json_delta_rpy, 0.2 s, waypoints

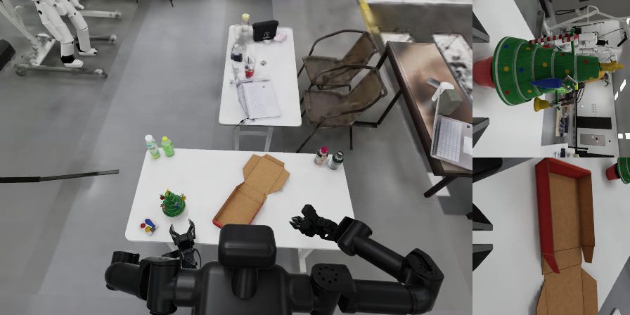R 343 -245 157, 41 58 -71, 82 -58 0, 15. L 342 298 82, 92 36 -14, 36 -93 -3, 79. Camera -103 28 1376, 55 1 -84, 3 -100 1

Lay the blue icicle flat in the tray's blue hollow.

{"right": {"position": {"x": -0.1, "y": -0.6, "z": 0.2}, "grip": 0.15}, "left": {"position": {"x": -6.7, "y": -29.4, "z": 22.7}, "rotation": {"roll": 0.5, "pitch": -3.5, "yaw": 10.7}, "grip": 0.51}}
